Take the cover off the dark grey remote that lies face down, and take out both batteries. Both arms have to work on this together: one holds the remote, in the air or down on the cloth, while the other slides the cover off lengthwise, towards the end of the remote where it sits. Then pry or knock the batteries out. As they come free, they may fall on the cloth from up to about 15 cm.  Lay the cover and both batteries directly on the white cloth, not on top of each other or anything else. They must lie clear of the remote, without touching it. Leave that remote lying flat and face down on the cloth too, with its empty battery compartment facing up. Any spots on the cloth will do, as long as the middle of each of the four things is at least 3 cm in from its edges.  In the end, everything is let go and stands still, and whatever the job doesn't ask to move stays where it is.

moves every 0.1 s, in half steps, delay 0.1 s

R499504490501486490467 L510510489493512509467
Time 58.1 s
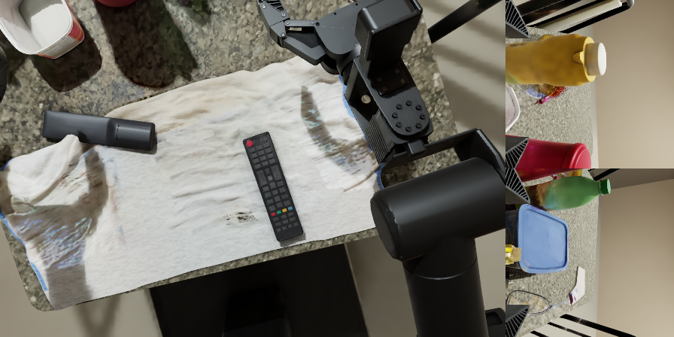C592 R514632315461526589592501540108e567624177 L409629292491523597600500509109e425625147

R501508478503474480467 L521518481484522516467
R507510475503472474471e601466517 L520520474481526520472
R505510474503470474484e598462521 L521516477481526522486e414472491
R505510474503468474500 L520518474481526522500e414468497
R505510474503470474500 L525514475483528522500
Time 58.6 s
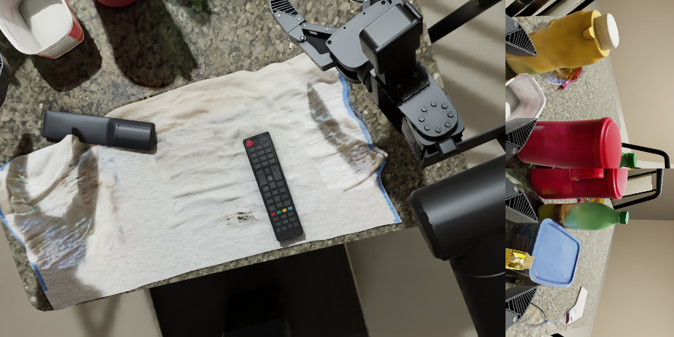C592 R514634309446532578579485560076e582619180 L415634287506537593598515488076e412621146

R507512475503470474500 L525514475481528520500
R505510474503470474500 L525514477481528520500
R507512477503470474500 L523512477483526520500
R503512474503470476500 L525514475483526522500
R505512474503470474500 L525512475483528522500
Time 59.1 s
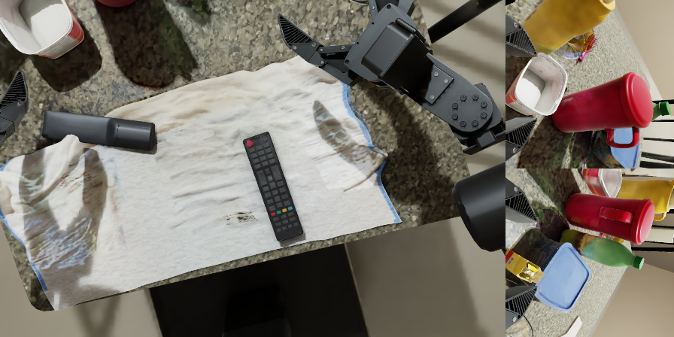C592 R514637302434544561551467580076e598608187 L422639279521556580586528458075e393612150

R505512474503470474500 L525512477481528520500
R505510476503470476500 L523512477481528520500
R505510474503468476500 L525512477483528520500
R507510477503468474500 L525514477483528522500
R507512477503470474500 L525514477483528522500
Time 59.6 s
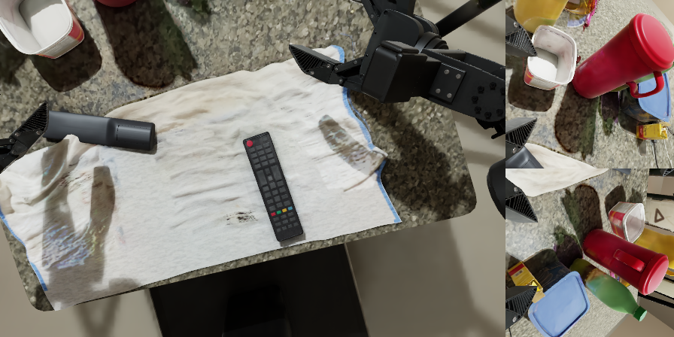C592 R515640294430558542518457589076e608597195 L429644272527573562567532433075e379601161

R505510476503470474500 L523510479483528520500
R503508476503470476500 L523512477483526520500
R503506476505470476500 L521514479483526522500
R503508476503468476500 L523514479483528520500
R503510474503468476500 L521514481483528520500
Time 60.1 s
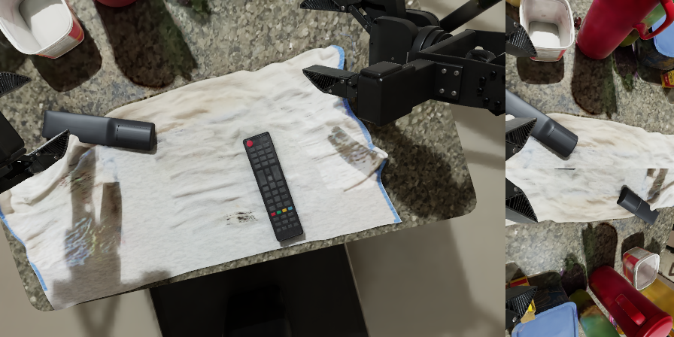C592 R515642287435572524483455588076e614586205 L435648265526587542542529414075e372592177

R505508478505470474500 L519518478483528522500
R503510476503470474500 L521520481483528522500
R501506476503468476500 L521522481481528520500
R503506476503468476500 L518522484481528520500
R505508478505468476500 L516524486483528522500
